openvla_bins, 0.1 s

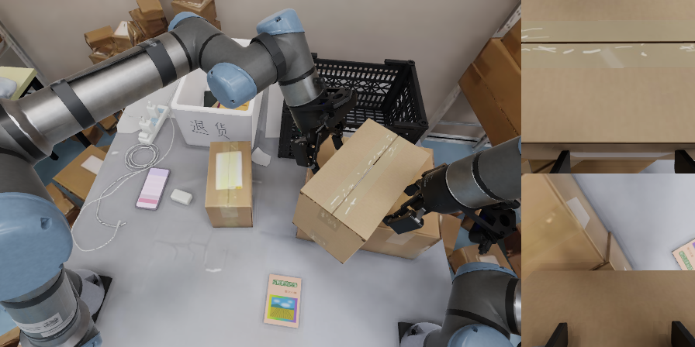R 282 70 601, -22 31 92, -67 64 -38, 87. L 158 -26 658, 41 75 52, -67 64 -39, 88. Camera 902, 0 -52 -86

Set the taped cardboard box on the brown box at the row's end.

129 128 128 128 128 128 254 129 128 128 128 128 128 255
